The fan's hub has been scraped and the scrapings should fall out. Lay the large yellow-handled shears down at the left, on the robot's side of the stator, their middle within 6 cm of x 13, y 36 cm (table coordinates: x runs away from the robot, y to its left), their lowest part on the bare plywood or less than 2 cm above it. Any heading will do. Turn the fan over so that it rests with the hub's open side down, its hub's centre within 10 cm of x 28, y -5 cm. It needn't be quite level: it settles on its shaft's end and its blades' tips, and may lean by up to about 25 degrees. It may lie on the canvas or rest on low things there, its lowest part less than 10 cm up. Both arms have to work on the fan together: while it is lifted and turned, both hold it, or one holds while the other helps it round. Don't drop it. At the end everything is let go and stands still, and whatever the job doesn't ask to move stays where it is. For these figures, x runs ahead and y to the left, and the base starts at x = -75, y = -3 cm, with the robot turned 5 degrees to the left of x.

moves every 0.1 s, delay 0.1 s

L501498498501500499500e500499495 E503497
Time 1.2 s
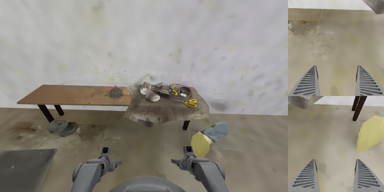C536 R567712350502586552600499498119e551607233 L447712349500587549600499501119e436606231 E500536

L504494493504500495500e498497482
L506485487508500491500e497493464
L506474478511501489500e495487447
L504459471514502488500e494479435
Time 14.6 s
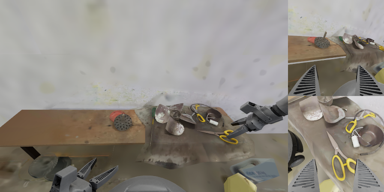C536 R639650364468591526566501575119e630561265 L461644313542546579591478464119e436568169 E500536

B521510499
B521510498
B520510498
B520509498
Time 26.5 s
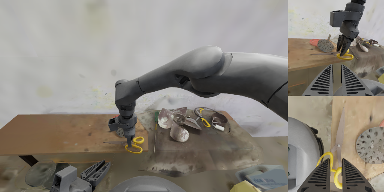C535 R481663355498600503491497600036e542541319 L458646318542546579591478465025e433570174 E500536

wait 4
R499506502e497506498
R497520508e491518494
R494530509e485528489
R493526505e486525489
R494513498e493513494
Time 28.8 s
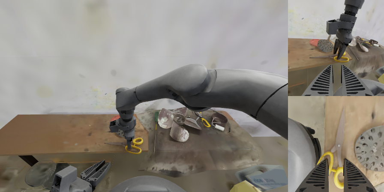C535 R479672359498600503491497600047e538548317 L458646318542546579591478465025e433570174 E500536

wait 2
R500494500
R500488500
R501483502
R502482504
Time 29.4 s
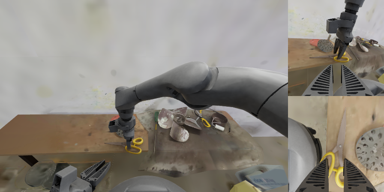C535 R479670358498600502491498600047e539547317 L458646318542546579591478465025e433570174 E500536

R502482505
R502488505e505499502
R501495504e504504501
R505502499
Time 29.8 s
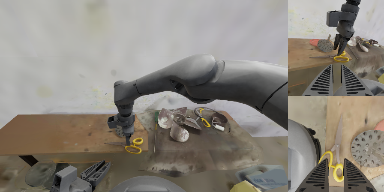C535 R479664359498600503491496600047e540544318 L458646318542546579591478465025e433570174 E500536

R503501499
R502501500
R502501500
R502500500
R502500501
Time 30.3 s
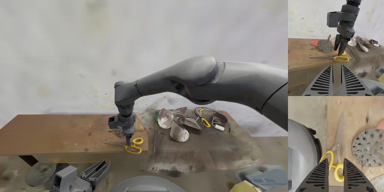C535 R479664359498600503491497600047e540545318 L458646318542546579591478465025e433570174 E500536

hold
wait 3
R500499500e501500500
R501499498499499500500e504502501
R502498495498498501500e508504502
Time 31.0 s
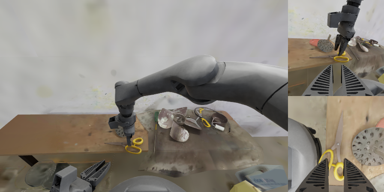C535 R480664359499600503491497600047e541545318 L458646318542546579591478465025e433570174 E500536

R503498492497498502500e514507503
R505496494497497502500e517509503
R507493497497497502500e520511503
R508490502498498503500e523512502
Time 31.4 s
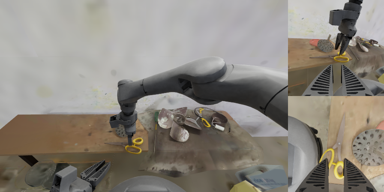C535 R481662359496600501486499599047e546547319 L458646318542546579591478465025e433570174 E500536

R511486509499499504500e527512502
R514482516501500504500e529513501
R517479523503502504500e530513500
R521477527504503504500e531512499
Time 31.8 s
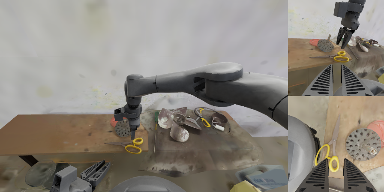C535 R484654365491600503484496599047e556551320 L458646318542546579591478465025e433570174 E500536

R525474532506504504500e531511498
R528472534507505504500e530510497
R530473533507506503500e527509496
R530475530506506502500e523508495
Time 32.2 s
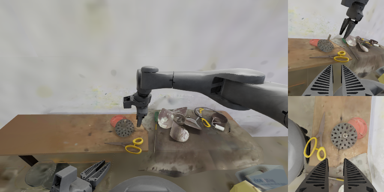C535 R493641380486598514490485598047e568555320 L458646318542546579591478465025e433570174 E500536

R527479525506505502500e519506496
R521484518505504501500e516504496
R513491510502503501500e509503498
R505496503e503502499
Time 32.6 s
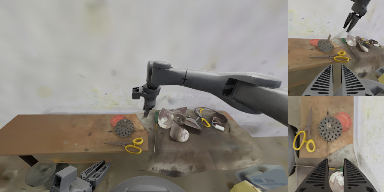C535 R504633390485596523497476597047e575557318 L458646318542546579591478465025e433570174 E500536

R501500500
hold
R498499499
R498499499
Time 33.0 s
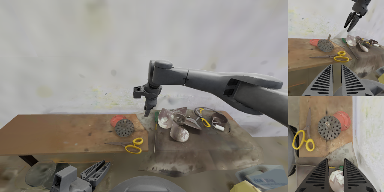C535 R504633390485596523497477597047e575557318 L458646318542546579591478465025e433570174 E500536

R498499500
hold
Re500501500
R497501502502500500500e499504499
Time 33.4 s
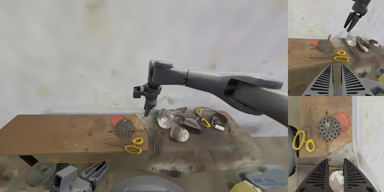C535 R504633390485596523497477597047e575558318 L458646318542546579591478465025e433570174 E500536

R495503505503499500500e497508497
R491504507504499501500e494512496
R489505507505500501500e493516494
R488507509506500501500e491520492
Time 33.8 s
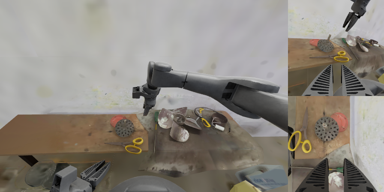C535 R502633394484594529497470595047e573562316 L458646318542546579591478465025e433570174 E500536

R486507510507500502500e489523490
R486508510507501502500e489525488
R486508510508501502500e487527486
R488507511509502502500e486529483
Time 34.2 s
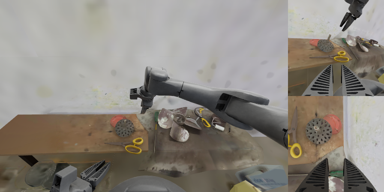C535 R498634400483591539499461592047e570570313 L458646318542546579591478465025e433570174 E500536

R491507510509504503500e485531480
R494507509509505503500e484531477
R499508509509506502500e484531474
R505508507508508502500e483530472
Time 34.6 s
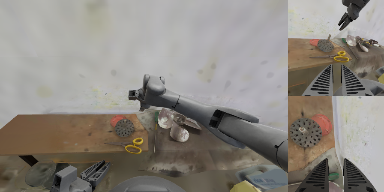C535 R497634407483583553506447585047e564581305 L458646318542546579591478465025e433570174 E500536

R512509505508509502500e484529470
R521512501507511501500e484529467
R527512499507512500500e484527465
R533513494506513499500e484524464
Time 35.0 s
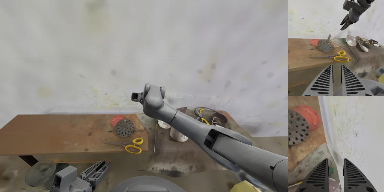C535 R505634411492574566518436574047e558592293 L458646318542546579591478465025e433570174 E500536

R540515490506513498500e485522462
R545517484505514497500e486520461
R550518480504514495500e486517462
R553517476503514494500e486514463
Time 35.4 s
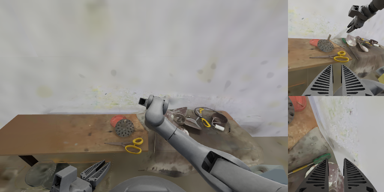C535 R525638409509567574529427562047e553601279 L458646318542546579591478465025e433570174 E500536

R554518471502514494500e487512463
R553518467501514493500e488510465
R552516465500513492500e489507467
R550515463499512492500e490506468
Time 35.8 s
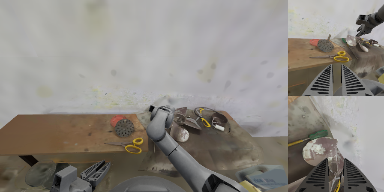C535 R549642399532561572532421552047e548605265 L458646318542546579591478465025e433570174 E500536

R546515462499511492500e491504470
R540511464499509492500e492503473
R536507467499508493500e493502476
R530505471499507494500e494501480
